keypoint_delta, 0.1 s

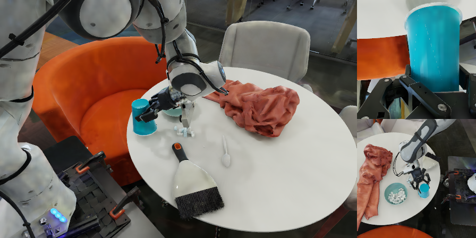R -142 590 687, -78 61 15, -22 -4 -98, 68. Camera 701, 0 67 74, 100 1 0

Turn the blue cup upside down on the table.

R493513500499491506497498515
